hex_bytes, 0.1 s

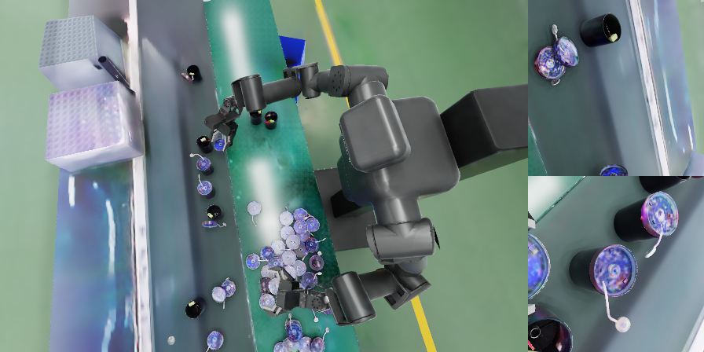R -194 972 433, -38 79 -48, -79 0 62, 60. L -3 899 -128, -82 57 11, 15 2 99, 107. Camera 1071, 0 96 28, 100 0 0

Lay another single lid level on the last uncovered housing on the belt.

7EB8FE7F47E58058348D9800800800800800800000
